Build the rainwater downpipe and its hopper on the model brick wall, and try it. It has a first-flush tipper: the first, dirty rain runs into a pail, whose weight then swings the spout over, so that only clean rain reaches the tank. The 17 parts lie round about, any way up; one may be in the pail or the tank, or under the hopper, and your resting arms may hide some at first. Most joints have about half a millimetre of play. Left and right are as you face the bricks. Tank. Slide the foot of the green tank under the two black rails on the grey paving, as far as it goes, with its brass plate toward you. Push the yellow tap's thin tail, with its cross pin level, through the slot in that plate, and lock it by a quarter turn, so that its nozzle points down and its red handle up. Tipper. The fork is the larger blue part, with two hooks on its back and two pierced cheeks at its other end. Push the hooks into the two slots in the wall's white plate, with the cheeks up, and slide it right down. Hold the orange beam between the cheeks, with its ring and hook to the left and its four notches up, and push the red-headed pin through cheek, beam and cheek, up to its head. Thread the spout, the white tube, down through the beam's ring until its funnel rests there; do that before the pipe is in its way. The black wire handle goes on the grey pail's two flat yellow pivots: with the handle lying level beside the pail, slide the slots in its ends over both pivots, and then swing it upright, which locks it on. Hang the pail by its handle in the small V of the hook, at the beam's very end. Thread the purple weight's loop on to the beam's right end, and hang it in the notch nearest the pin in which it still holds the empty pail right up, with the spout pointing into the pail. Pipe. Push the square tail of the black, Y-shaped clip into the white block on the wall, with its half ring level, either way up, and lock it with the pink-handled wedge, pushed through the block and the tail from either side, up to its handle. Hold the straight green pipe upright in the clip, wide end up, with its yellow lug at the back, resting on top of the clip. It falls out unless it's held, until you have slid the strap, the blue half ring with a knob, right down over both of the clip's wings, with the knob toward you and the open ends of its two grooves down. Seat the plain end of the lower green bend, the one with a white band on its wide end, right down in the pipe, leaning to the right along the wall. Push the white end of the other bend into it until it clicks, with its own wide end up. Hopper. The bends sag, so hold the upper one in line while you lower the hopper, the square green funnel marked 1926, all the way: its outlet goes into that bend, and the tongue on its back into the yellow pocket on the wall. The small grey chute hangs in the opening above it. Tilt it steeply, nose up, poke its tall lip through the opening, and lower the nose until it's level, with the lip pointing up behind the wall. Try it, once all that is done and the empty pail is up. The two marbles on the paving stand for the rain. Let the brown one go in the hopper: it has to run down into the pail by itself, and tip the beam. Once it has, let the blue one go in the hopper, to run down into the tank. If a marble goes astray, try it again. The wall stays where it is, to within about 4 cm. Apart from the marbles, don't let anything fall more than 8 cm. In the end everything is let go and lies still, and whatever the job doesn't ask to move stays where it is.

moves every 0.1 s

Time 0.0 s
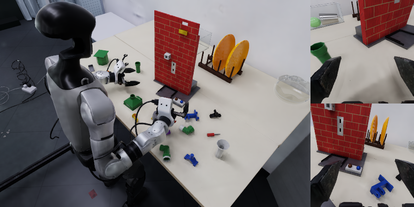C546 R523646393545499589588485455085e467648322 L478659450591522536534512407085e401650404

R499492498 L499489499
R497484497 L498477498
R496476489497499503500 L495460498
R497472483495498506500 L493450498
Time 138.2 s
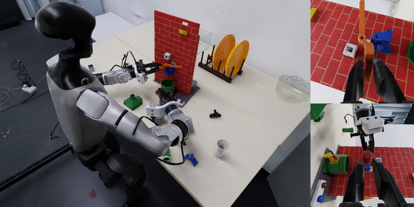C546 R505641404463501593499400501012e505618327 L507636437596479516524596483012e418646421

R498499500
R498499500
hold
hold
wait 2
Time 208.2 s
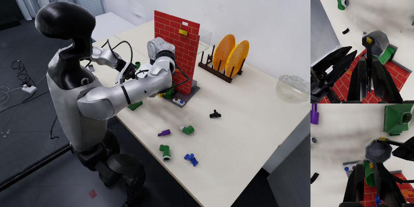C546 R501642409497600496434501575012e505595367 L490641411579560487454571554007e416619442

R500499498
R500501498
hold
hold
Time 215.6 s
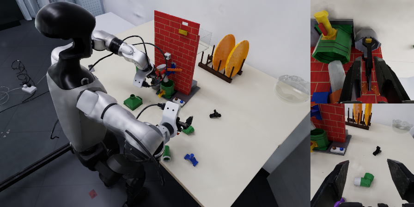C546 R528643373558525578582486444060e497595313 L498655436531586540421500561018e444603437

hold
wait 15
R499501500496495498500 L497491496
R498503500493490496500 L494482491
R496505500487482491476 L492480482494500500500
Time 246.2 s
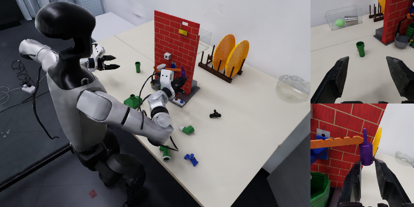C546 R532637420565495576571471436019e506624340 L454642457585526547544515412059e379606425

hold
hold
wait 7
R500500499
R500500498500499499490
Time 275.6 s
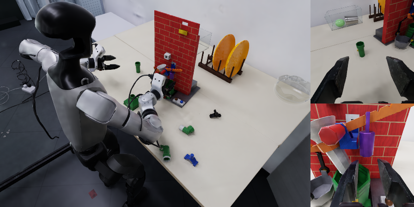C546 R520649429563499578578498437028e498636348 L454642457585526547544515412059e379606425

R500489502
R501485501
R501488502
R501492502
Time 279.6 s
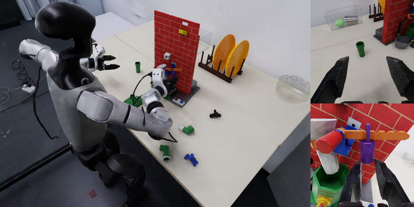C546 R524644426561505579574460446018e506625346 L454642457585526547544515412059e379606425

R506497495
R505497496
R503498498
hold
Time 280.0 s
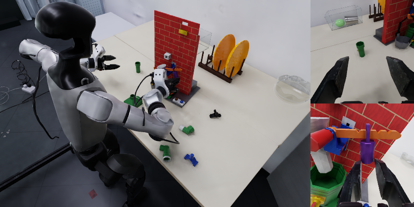C546 R525643425561505579574459446018e506624345 L454642457585526547544515412059e379606425

hold
hold
hold
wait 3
R500505499500500501490
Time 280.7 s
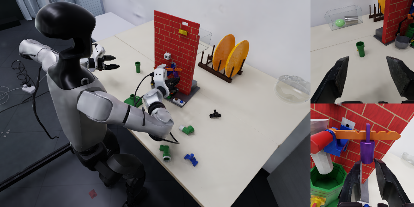C546 R525643425561505579574460446018e506624345 L454642457585526547544515412059e379606425

R501508498
R500509500503500504490
R498507502506499507490
R497506503507500509490
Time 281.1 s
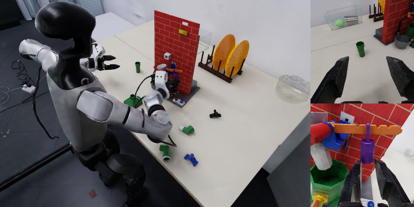C546 R525645424561505579576466445018e505626344 L454642457585526547544515412059e379606425

R497506503508500509490
R497507503508500510490
R497507503507500510490
R496506503507499510490
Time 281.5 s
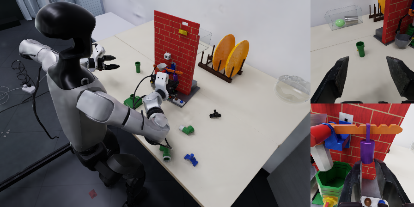C546 R524647425560505580579482442018e503630344 L454642457585526547544515412059e379606425

R496507503508500510490
R496509503508500510490
R496509503507500510490
R497509503504499506490
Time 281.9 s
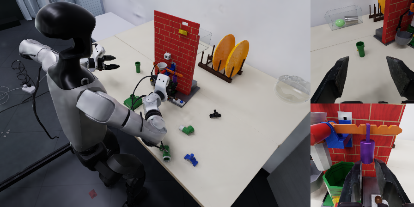C546 R523650426559504580581496441018e501633345 L454642457585526547544515412059e379606425

R497509502502500503490
R498510501
R497511501
R497510501500499501490
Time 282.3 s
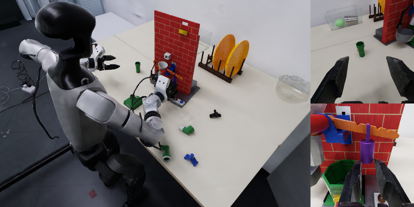C546 R523652427560504580580499440018e500635346 L454642457585526547544515412059e379606425

R497507501499499501514
R497505500499499500511
R497504500499499500508
R497504500
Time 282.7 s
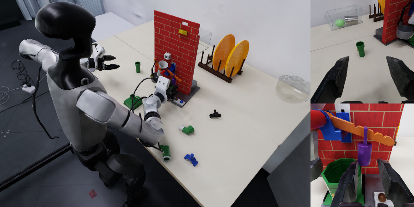C546 R523653427560504580580500440028e499635346 L454642457585526547544515412059e379606425

R496504501
R496503501
R497503501
R497503500
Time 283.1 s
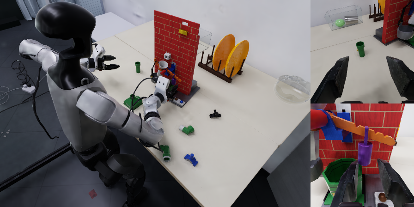C546 R523653427559504580580499441028e499635345 L454642457585526547544515412059e379606425

R498503500
R498503500
R499503500
R499502500
R499502500
R499502500
R499502500
hold
R494501492
R488500484
R484496476
R484491474501501500500
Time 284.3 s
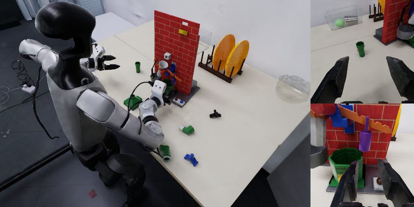C546 R519655422559507581581498441028e499635341 L454642457585526547544515412059e379606425

R489471471503505499507
R494458468503509499507
R510464463497519500500
R524475460491527502500
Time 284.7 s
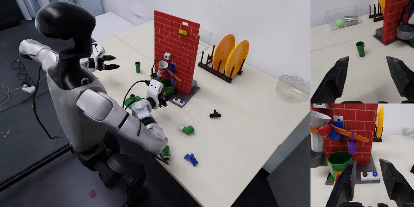C546 R518646408571510570571494430035e502630334 L454642457585526547544515412059e379606425

R543497467486531505500
R554514474484530507500e503500509
R559530480485528513500e500505513
R560534481487527517500
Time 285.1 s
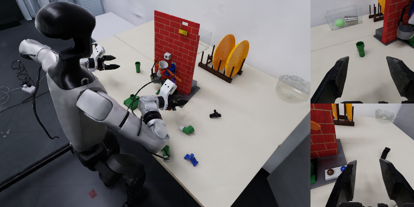C546 R535654400586531539546483413035e503629337 L454642457585526547544515412059e379606425

R561533482494526522500
R562530483500527525500
R561516484507527523500
R559503486512526520500
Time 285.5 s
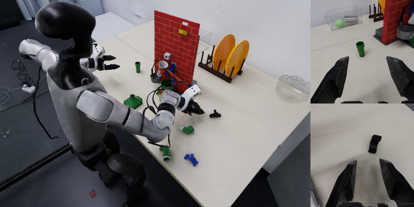C546 R554664396581556514523490403035e505627345 L454642457585526547544515412059e379606425

R545498489511519512500
R531500492508513507500
R518498495505507502500
R511493498504504499500
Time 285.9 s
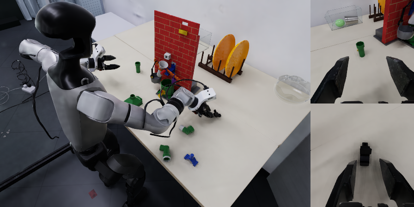C546 R562667393577564507511497401035e505625350 L454642457585526547544515412059e379606425

R508490500504503498500
R507489501503502498500
R507489501503502498500
R506489502503502497500
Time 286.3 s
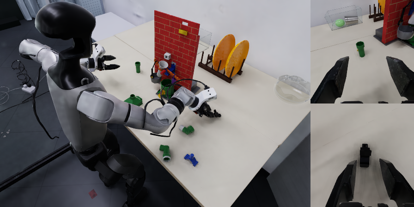C546 R563666393577564507511498401035e506625350 L454642457585526547544515412059e379606425

R505491500503502498500
R504494500
R502497500
R501498500
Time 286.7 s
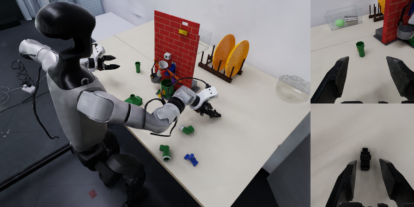C546 R564664394578563508510500400035e506624350 L454642457585526547544515412059e379606425

hold
hold
R503503500
R506506501
R508509501
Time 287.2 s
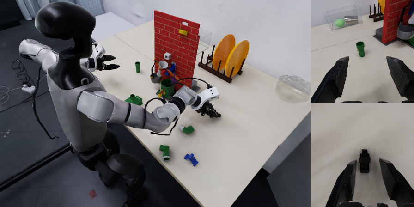C546 R566665394578563508509501400035e506624351 L454642457585526547544515412059e379606425

R507511501
R507510500
R507509500
R506509500
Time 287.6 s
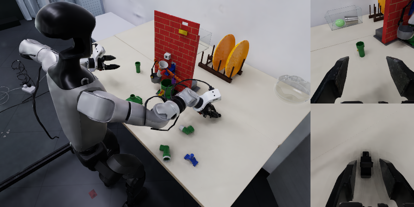C546 R568668394577563508509502400035e505624355 L454642457585526547544515412059e379606425

R506509500
R505508500
R504506499
R502504499
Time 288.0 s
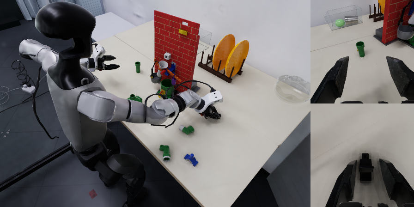C546 R570670394577563508508502400035e504624358 L454642457585526547544515412059e379606425

R500503500
R499502502498499499465
R499501502498499499465
R499501501498499499480
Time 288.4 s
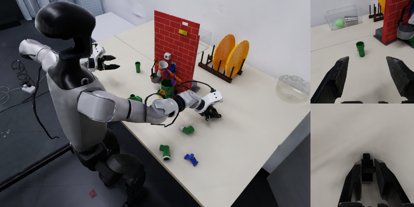C546 R570670394578562507508501400018e504624359 L454642457585526547544515412059e379606425

R499501501498499499483
R499501502499499500483
R499501501499500500483
hold
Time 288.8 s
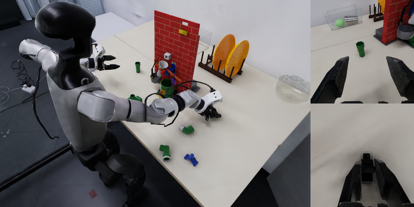C546 R570670394578562507509500400018e504624359 L454642457585526547544515412059e379606425

hold
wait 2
R500493500
R500485500
R500479501
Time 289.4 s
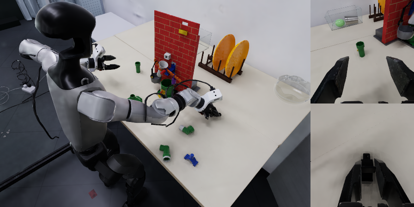C546 R570667394578562506509498400018e505623358 L454642457585526547544515412059e379606425

R501478500
R500485501
R500491502
R501495501
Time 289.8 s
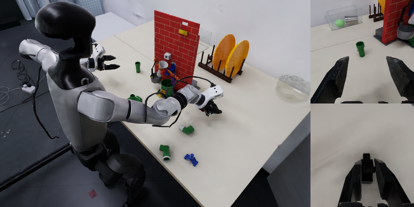C546 R569664394578562506510498400018e506622356 L454642457585526547544515412059e379606425

R502496499
R502496499
R502496499
R502497499
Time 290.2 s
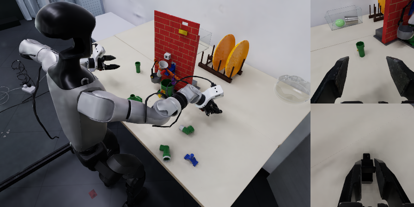C546 R570663394578562507509499400018e506621356 L454642457585526547544515412059e379606425

R501498500
hold
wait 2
R503498490498495498490
R506496481497490495490
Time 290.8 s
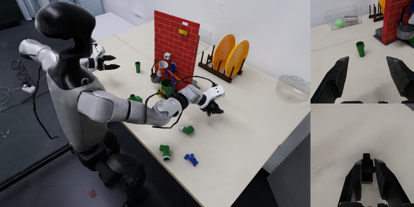C546 R571662392579561508510499401018e507621352 L454642457585526547544515412059e379606425

R508495466492479491490
R507495460489470489490
R500495461486464490490
R490497469485461493490
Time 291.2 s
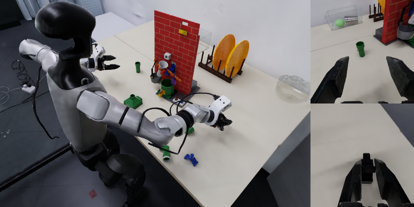C546 R574659375580554527541483411018e507617333 L454642457585526547544515412059e379606425

R480500478482461497490
R473503483480462500490
R466507487478464503490
R464509484476466504490
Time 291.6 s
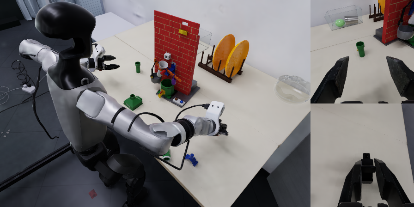C546 R567658369566560545572467439018e505609322 L454642457585526547544515412059e379606425

R463510485474467505490
R463510484473468505490
R466508485472468504490
R468506484471469503490
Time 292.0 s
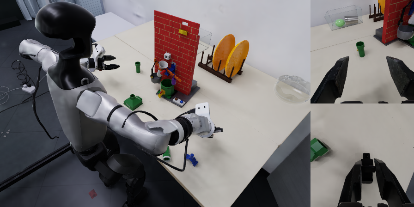C546 R553660365541579547591459491018e502601318 L454642457585526547544515412059e379606425

R473503486470470500490
R477500488471470498490
R483496495472469494490
R487492500474469491490
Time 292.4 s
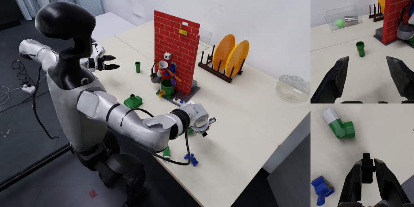C546 R546658364529589535585459533018e502598318 L454642457585526547544515412059e379606425

R489491508477468488490
R488492514480467488490
R484494518482465488490
R482496520484464488490
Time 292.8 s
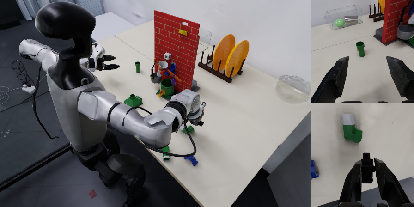C546 R540653371531592525551462577018e503597321 L454642457585526547544515412059e379606425

R478501518485463489490e504508504
R475504517485462490490e504509505
R472504513486462491490
R471504510487462492490
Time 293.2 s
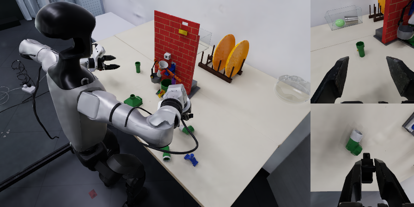C546 R530654377529593524505473596018e505599322 L454642457585526547544515412059e379606425

R467511502486462494490
R463516497485461496490
R463517493485462497490
R464517492485464498490
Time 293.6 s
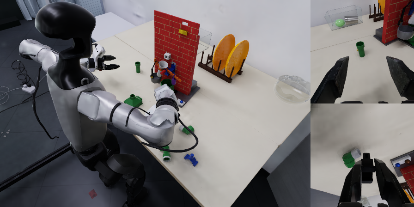C546 R518658377523595522459490591018e505599323 L454642457585526547544515412059e379606425

R471518492487472498490
R478520493490478499490
R488520494494487499490
R492521495496493500490
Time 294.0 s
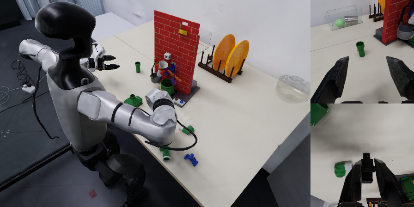C546 R511663375521596517437499578018e506602325 L454642457585526547544515412059e379606425

R496520497498498501490
R498519498
R500514497
R500508497
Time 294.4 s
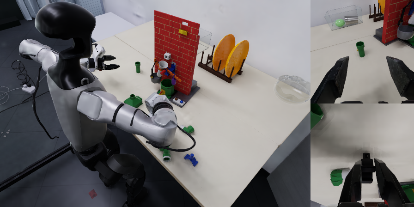C546 R510668375520596517436500577018e507604326 L454642457585526547544515412059e379606425

R499505498
R499504498
R499504498
R499504497
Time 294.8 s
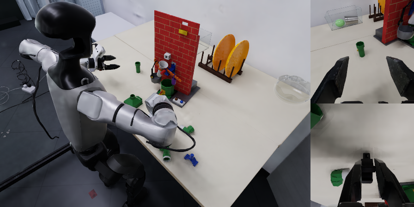C546 R510668375520596517436500577018e507604326 L454642457585526547544515412059e379606425

R499503498
R499502499
hold
hold
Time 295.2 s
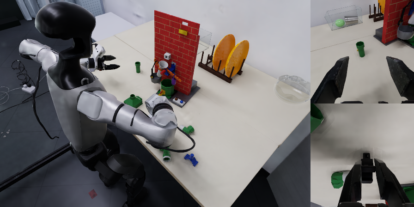C546 R510669374520597516437500577018e507605326 L454642457585526547544515412059e379606425

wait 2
R499500500500500500518
R500500500499500500518
R500500500500499500514
hold
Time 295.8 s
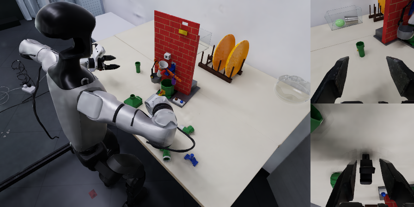C546 R510669374519597516436500577034e507605326 L454642457585526547544515412059e379606425

hold
hold
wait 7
R498490499
R497481497
